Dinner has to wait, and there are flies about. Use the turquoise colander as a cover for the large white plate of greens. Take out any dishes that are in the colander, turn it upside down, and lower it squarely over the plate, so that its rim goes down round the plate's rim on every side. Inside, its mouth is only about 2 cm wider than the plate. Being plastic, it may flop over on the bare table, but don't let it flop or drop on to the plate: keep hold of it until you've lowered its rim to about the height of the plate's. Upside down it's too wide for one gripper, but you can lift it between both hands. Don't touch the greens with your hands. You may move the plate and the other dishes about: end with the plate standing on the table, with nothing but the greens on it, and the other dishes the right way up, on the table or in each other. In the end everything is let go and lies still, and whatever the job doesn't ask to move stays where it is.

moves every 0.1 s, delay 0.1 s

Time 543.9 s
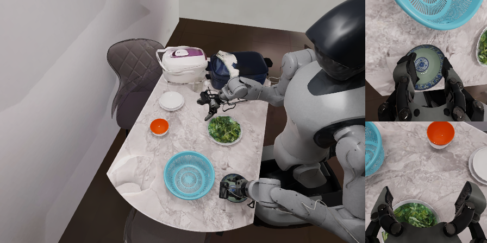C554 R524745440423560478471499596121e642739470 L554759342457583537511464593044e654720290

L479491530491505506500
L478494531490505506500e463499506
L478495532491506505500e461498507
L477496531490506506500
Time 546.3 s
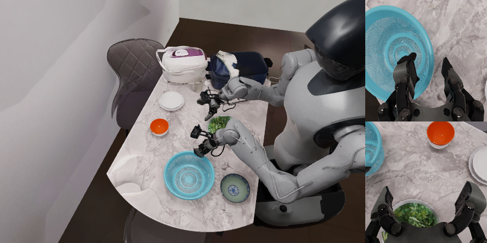C554 R524745440423560478471499596121e642739470 L520762389441581503538525589044e603714322

L498497502
L499498502
L499498502
L499498502
L499498502
L499498501
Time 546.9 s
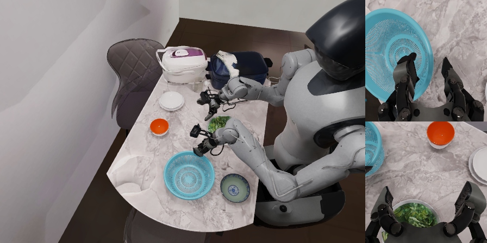C554 R524745440423560478471499596121e642739470 L519762390440580502538526589044e601713323

hold
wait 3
L499510498
L498520496
L499529494500501499492
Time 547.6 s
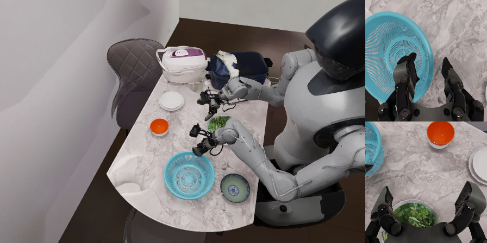C554 R524745440423560478471499596121e642739470 L518764389439579503538526589044e602714323

L500529494500501499492
L500525493500500499489
L501521494499499499493
L501512496499499500466
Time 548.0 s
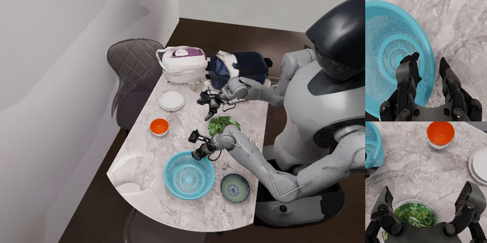C554 R524745440423560478471499596121e642739470 L517772387439579503539526589033e604716323

L502505499500500500468
L501502500500500500481
L502502500500500499491
L502502499500500499491
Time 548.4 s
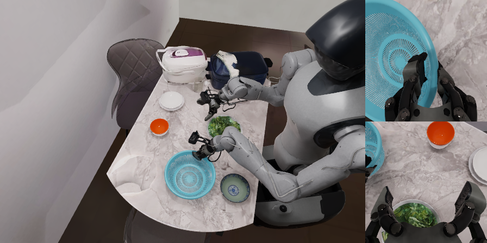C554 R524745440423560478471499596121e642739470 L517774387439579503538526589010e605716323

L502503499500500499491
L501485504508499496491
L501467508515497493491
L497456508518496494491
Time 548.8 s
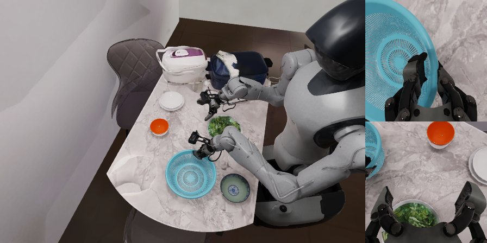C554 R524745440423560478471499596121e642739470 L518771388443582508538518591010e605716323

L494455507518496495491
L495471503511497497491
L495487499503499500491
L498498499
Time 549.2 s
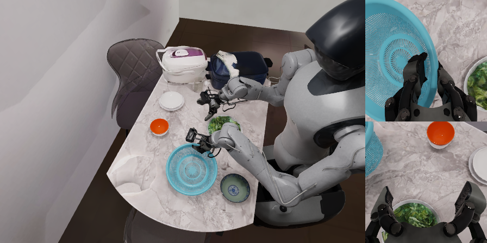C554 R524745440423560478471499596121e642739470 L518758391448583522535497594010e604715320

L498498499
L498498499
L498497499
L499498499
hold
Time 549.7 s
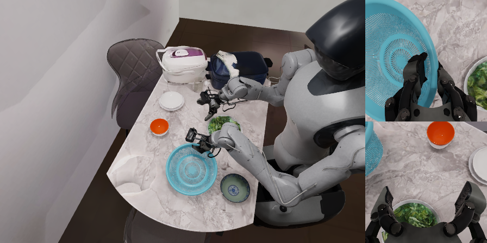C554 R524745440423560478471499596121e642739469 L517758391448583522535498594010e604715320

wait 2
R499501499498500499500 L499488503508498498491
R497502499495501497500 L498477506516496495491
R496503499494501497500 L497473505519495494492
R495502499494501497500 L497476504519496494491
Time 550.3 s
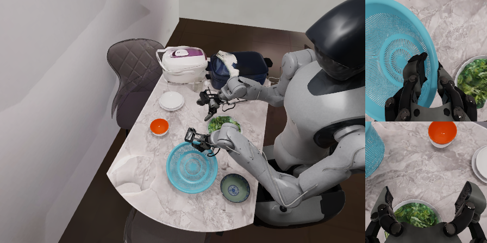C554 R523745440425561475472504596121e641739469 L517752393451581531532483593010e605715320

R496502499494501497500 L498477504519496494492
R495501499494501497500 L497477503520495494492
R496502499494501496500 L497479503520496495491
R496502499493501497500 L497481503520496495491
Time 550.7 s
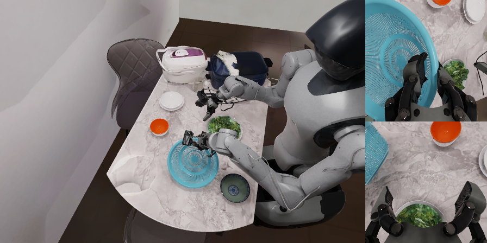C554 R522746439428563470473514595121e639740467 L516741395455572552524453585010e608718320

R495502499493502497500 L498483501520496495491
R495503500494502497500 L498485500520496495491
R495502499494501497500e493499504 L498487498520495495492
R496502499494501496500e493499505 L498488498520495495492
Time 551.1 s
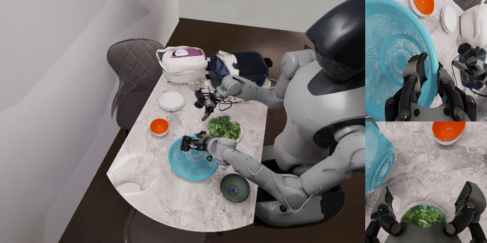C554 R520747438430563466475523594121e636740465 L515734395456560566517433572010e611721321

R496503500495501497500 L499486496520496495491
R496502499494501497500 L499485495520496496492
R496502499494501497500 L499486494521495496492
R496502499494501497500 L500489494521496496492
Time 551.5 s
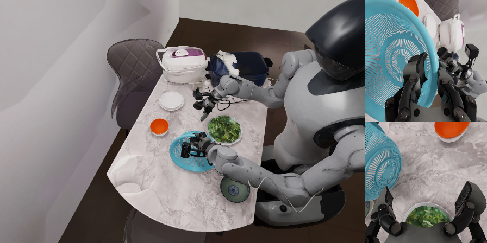C554 R519748438433563461478532592121e634740466 L514727393454540580509413548010e616725325

R496502499494501497500e494499506 L500494492520496496491
R496503499494501496500e494498508 L499497491520495496491
R496503500495501497500 L501502491521495497492e517510519
R496502498494501497500 L502505490521496497492e517509520
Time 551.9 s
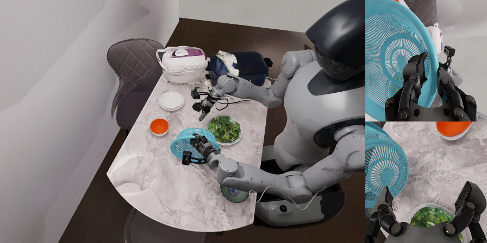C554 R517749437435563457480541589121e631740467 L514723390451517585505403523010e622729330

R496502498494501496500 L502509489521496496492
R496502498494501496500e494499506 L502510488521496497492
R496502499493501497500e496498508 L503515488521496497492
R497503500495501497500 L503518488520496497492
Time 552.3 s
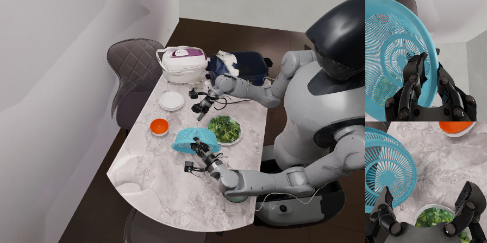C554 R516750436438561451483550585121e629739467 L515726385447494584502400494010e627731336

R497503500495501497500 L503521488520496498492
R497502498494501497500 L504522487521496498491
R497502498493501497500 L504527487521496498492
R497502497493501497500e496498508 L504529486521496498491
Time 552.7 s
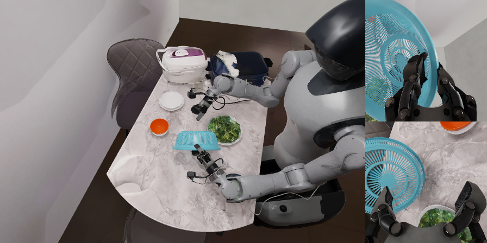C554 R515751435440560447487557581121e628739468 L516734380442471576503406466010e629732339

R497502498494501496500e495498510 L502519482504498498519
R498504500496500496500 L499506477487499498519
R497503498495500497500 L498500471480499500539
R497502498494501497500 L500506473480500500527
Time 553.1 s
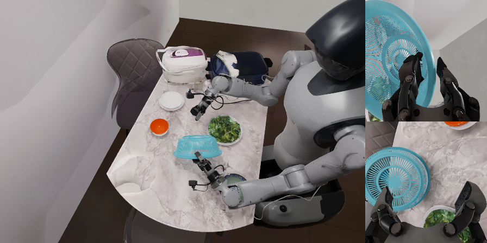C554 R514752434442559443490564576121e626739469 L516738371440478577502403474035e629732335

R497502497493501497500 L500510478480500499539
R497502497493501497500e497498506 L499510482480499499527
R498503498494501496500e497498508 L498511488480500499539
R498504499495501496500 L497514491480500499527
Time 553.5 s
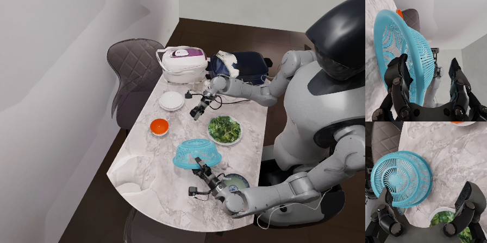C554 R513753433444556439494571570121e625738469 L515741365440499580501400499077e630732328

R498503498494501497500 L496516496480500499538
R498502497494501497500 L496517499480500500525
R495508490497500498500e495499500 L498524498480501500515
R492513482e494499498 L499529495480501499500
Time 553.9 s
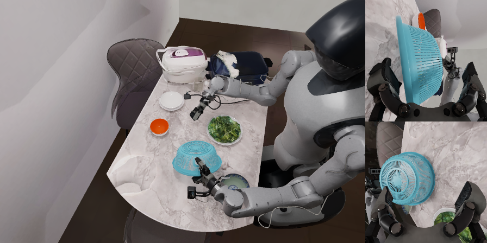C554 R512754432445553436498576565121e624738469 L514749363440522577500404528119e630731323

R495516476 L499530492480500499500
R497516474 L499528492480500499500
R499514473 L500523491483500499500
R501512476 L500516491488500500500
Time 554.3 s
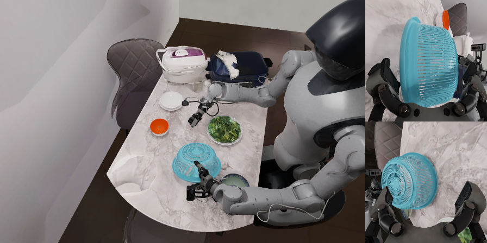C554 R510760424445554436498576565121e623738466 L513761359441544568499416554120e630730319

R501509480 L500513491491500500500
R501506488 L500508495495500500500
R501506490 L500504496
R500505491 L500504495
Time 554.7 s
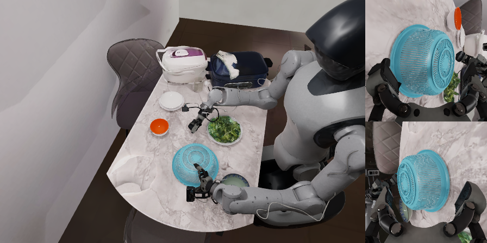C554 R510763417446554435498576565121e623739463 L513765356441551563499422562120e630730317

R501506489 L500505493499500499500
R501505491 L500504494
R501504492 L500503495499499500500
R501504493 L500504495
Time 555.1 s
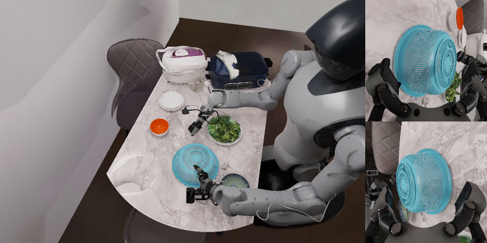C554 R510765414446553435498576565121e623739461 L513766354441551562499423563120e630729316

R501504492 L501505494499500499500
R501504493 L501505495
R501503496 L500503497
hold
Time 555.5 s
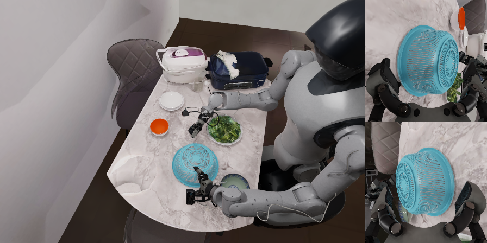C554 R511766412446553435498576565121e624739460 L513767353441552562499423564120e629729316

L501502500
L501502500
L501502500
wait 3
R501500490500504500500 L497502510500503500500
R502500480499507500500 L493503520500507500500
R505499472498507500500 L489500527500509500500
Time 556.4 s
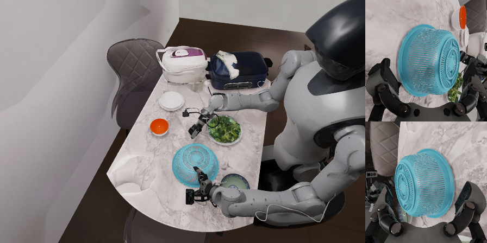C554 R510767410443554438500576565121e625739458 L513768355443553563500423564120e628729316

R505499473499508500500 L488498526500509500500
R503499479499505500500 L493498520500505500500
R502498483 L497498515
R499499491 L500499511
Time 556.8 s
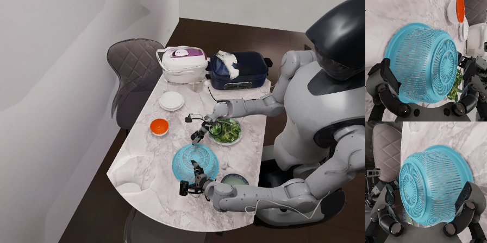C554 R512767400438553442506577564121e629740451 L509768363449553568505424564120e621726319

R499499492 L500498510
R499499494 L500499508
R499499493 L501499509
R500499492 L502500510
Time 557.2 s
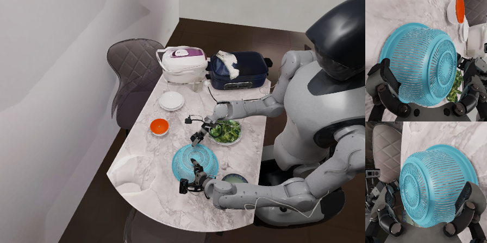C554 R511767399437553443506576564121e628740450 L509768365448553567505424565121e621726320

R501499491 L503500512
R502496492 L503496512
R502493492 L504493511
R503486492 L503486511
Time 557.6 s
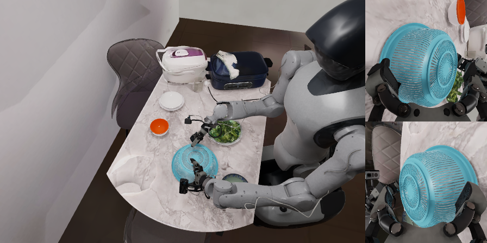C554 R511767399437554444507576565122e628740450 L509768365448554566504424565121e621727320

R502478491 L502479511
R501466491 L502468510
R501459491 L502460510502502501500
R501452491499497501500 L502454510502502502500
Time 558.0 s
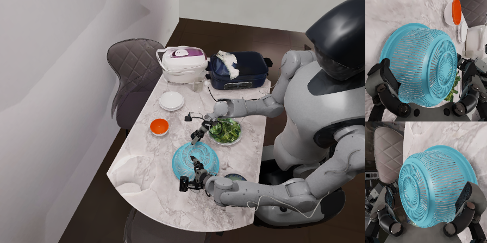C554 R511758399437555444508576565122e626739450 L509759365448555566503425566121e621726319

R501451491499497501500 L502452510502503502500
R501454491498498502500 L501455510502503502500
R502460492498498502500 L501460510502502501500e493497503
R503476492 L502475511502502501500e496499505
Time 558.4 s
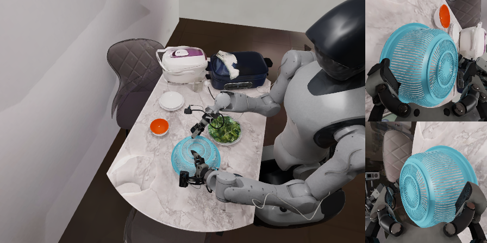C554 R511744399437554444508576565122e622739450 L509745365448555566504425566121e620725317

R502488492 L501487511502502502500
R503497492 L503495511502503501500
R503497492 L503495511502503500500
R503497492 L503496511
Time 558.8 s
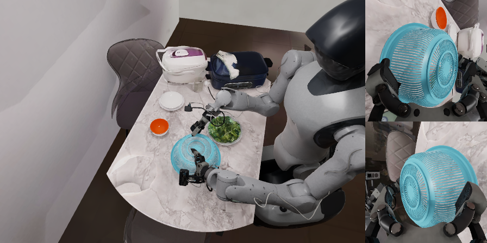C554 R510740399437554444507576565122e621738451 L509742365448554566505425566121e619725318

R503497492 L503495511
R503498493 L503495511
R503498493 L503495511
R503497493 L503495511
R503497493 L503495511
R503497493 L503495511
R503497493 L503495511
R503497493 L503495511
R509497499 L508495518
R514498505 L513496524
R520499514 L521497533
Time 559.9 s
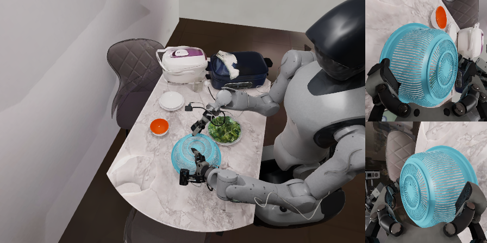C554 R512740401437554444507576565122e623739452 L510741367448554566505425566121e621726318

R525499519 L526498538
R527499523 L528498541502503501500
R527500523 L529498542502503501500
R522500517 L524498535502503500500
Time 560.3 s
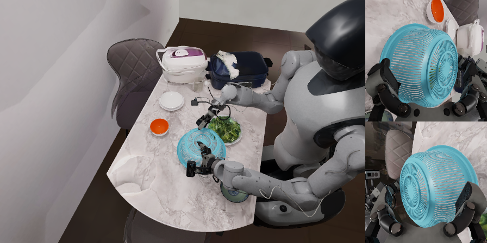C554 R520740410437553444507576565122e630740457 L518742376447554565505425566121e626729321

R522499517 L524497535502503500500
R525498519 L526496537
R522499517 L524497535502503500500
R522500517 L525497535502503500500
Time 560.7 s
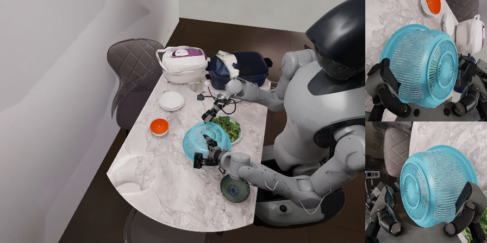C554 R529741421437554444507576565122e640740462 L526743387447555565505425566121e632732325

R525499519 L527497537502503501500
R521499517 L525496535503503500500
R522499517 L525497535503503500500
R525498519 L527496537502503500500
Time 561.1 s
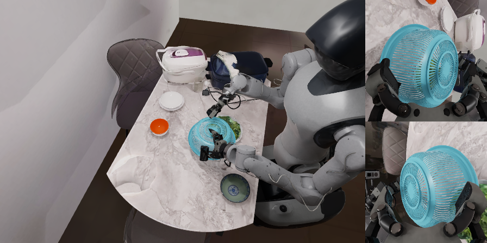C554 R535741428437554444507576565122e648739465 L533743395447554565505425566121e637734328

R521499517e523493516 L526496534502503500500
R521499517e523492517 L525495535502503500500e515504517
R524499520 L528496538502503500500e516503519
R521500517 L526495535503503500500
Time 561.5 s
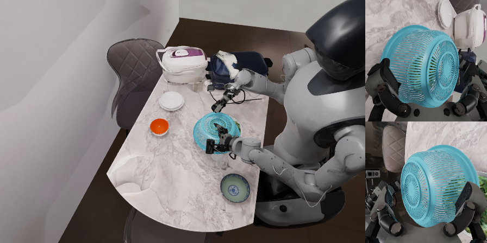C554 R544742439437553444506576565122e657736471 L541744406446555564505426567121e643735333

R521499516 L526495534503503500500
R522498516e524488511 L525495533503503500500
R521499516e524487512 L525495533503503500500
R514499507 L518495524502503499500
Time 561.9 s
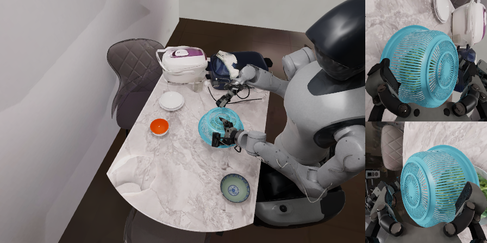C554 R551742447437553444507576565122e665733473 L547744413446554565505426567121e647736336

R511498504 L516494522502503500500
R511496503498498501500 L515494521502503500500
R511497504e512491509 L516495521503503500500
R509496502e511491511 L514495519503503500500
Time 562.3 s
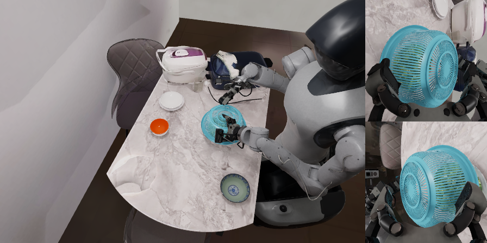C554 R555743452437553444507576564122e670730475 L552744418447554565505426567121e649736338

R508497500 L513494518502503500500
R507497499 L512493517502502500500
R507496499 L511494516503502500500
R507496499 L511495516503503500500
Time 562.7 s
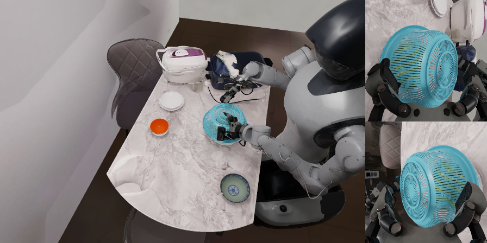C554 R557743455437554444507576565122e672728477 L554745421446554565506426567121e651736339

R507496499e507493507 L511494516502503500500
R505496496e505494507 L510494514502503499500
R503497494 L508494512502502499500
R502496493 L507494510503502500500
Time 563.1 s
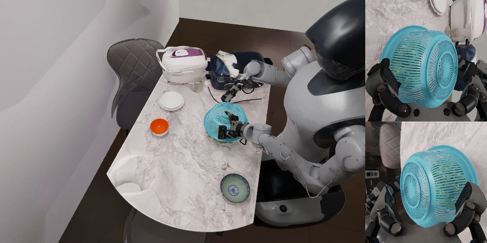C554 R558743456437554444507576565122e674726479 L555745423447555565505426567121e651736340

R501496493 L506494510503503500500
R501496493 L507494510502503500500
R501496492498498501500 L506494510502503500500
R501496492498498501500 L506494510502503500500
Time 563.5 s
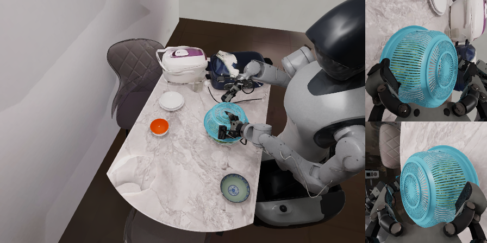C554 R558743456437554444507576565122e675726479 L555745423447554565505426567121e652736340

R501496492 L506494509502503500500
R502496492 L506494509502503500500
R502496492 L506494509502503500500
R502496492498498500500 L506494509502503500500
R501496492498498500500 L506494509502503500500
R501496492498498500500 L506494509502502500500
R501495492498498501500 L506494509502502500500
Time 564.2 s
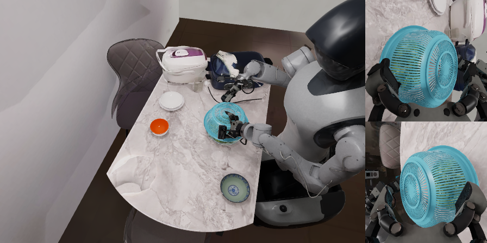C554 R558743457437554444507576565122e675726479 L555744423447554565506426567121e652736340

R502496492498498501500 L506495509502503500500
R502496492498498501500 L506495509503503500500
R502496492498498500500 L506495509503503500500
R501495492498498500500 L506496509502502499500
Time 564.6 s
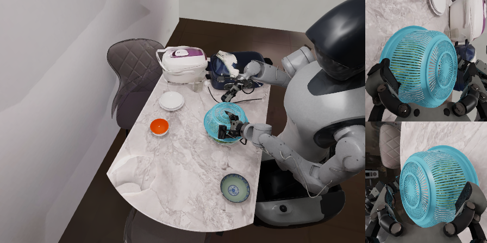C554 R558743457437554444507576565122e675726479 L555744423446554565506426567121e652736340

R501495492498498500500 L507496509502502499500
R501495492498497501500 L507495509502503499500
R501495492498497501500 L506495509502503500500
R501495492498498501500 L506495509502503500500
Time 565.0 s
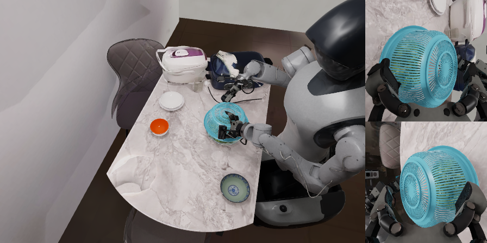C554 R558743457437554444507576565122e675726479 L555744423447554565505426567121e652736340

R501495492 L505495509502502500500
R502495492 L506495509502502500500
R503502491498498502500 L507501509502502501500
R504508491498498503500 L508508508502503502500
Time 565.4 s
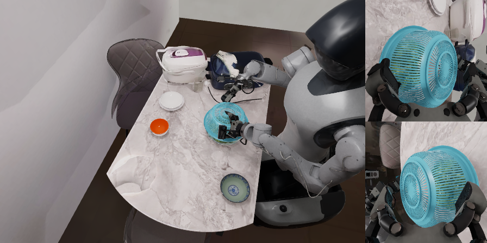C554 R558743457436553444505576565122e675726478 L555744423445553565506426566121e653736340

R505518491498498502500 L510518508502503502500
R505523491498498503500 L510523508503503502500
R504524491 L510524508502502500500
R503522491 L509523507502502499500
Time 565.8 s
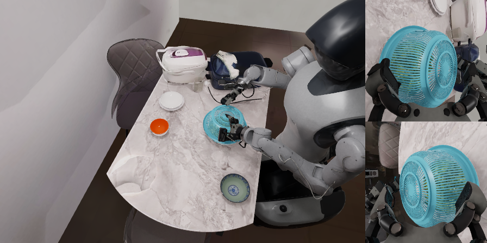C554 R560752456434551444502576565122e678725475 L556754423444551565509426566121e657736339

R501518492 L507518508502502499500
R501515492 L506516508502502499500
R500511492 L506511509502502499500
R500510492 L506509508502502499500
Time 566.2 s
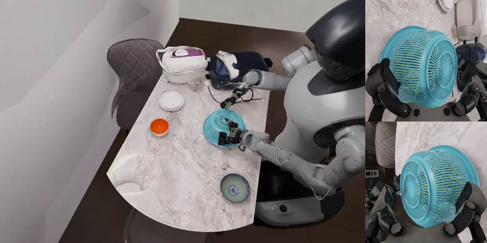C554 R560759456435551444503576565122e678725474 L556761423444551565510426567121e658736339

R500508492 L505507508503502499500
R500507492 L505506508503502499500
R500500496 L505500504502502499500
R501496500 L505495501502502500500
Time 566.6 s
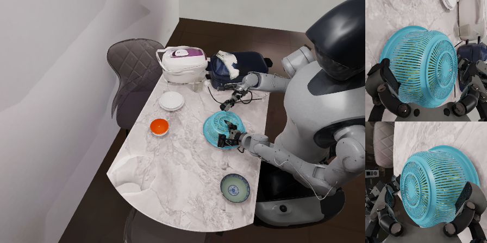C554 R560763456435550443502576565122e678726474 L556764423445551566510426566121e659736338

R502494506 L504493495
R501492513 L502491489
R501483518 L498483483
R501474519 L498473482
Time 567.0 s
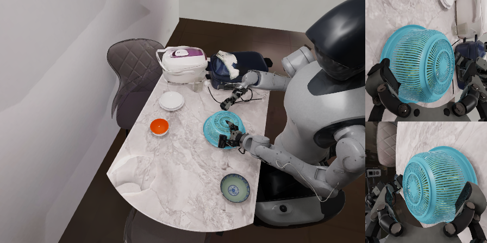C554 R561760460436549441502578563121e677725476 L558761419446551567510425565121e659736336

R501462517 L497461485
R501457515 L497455486e494500499
R500457511 L497454490e492501501
R499460509 L496457492
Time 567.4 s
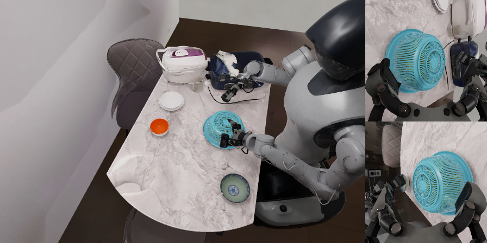C554 R561744465436549441502578563121e677724480 L558746414447551567510425565121e658736334

R499476505 L497473497
R499490502 L497488499
L499498500
L499498500
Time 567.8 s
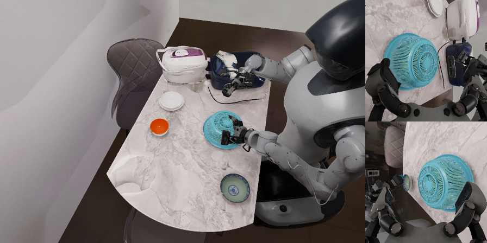C554 R561739466435549442502577564121e677723482 L557740413446550568511424565121e656736334

L499498500
L499498500
L499498500
hold
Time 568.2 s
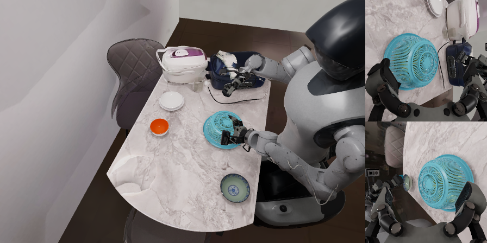C554 R561738466435549442501577564121e677723482 L557740413446550568511424565121e656736334

hold
hold
hold
hold
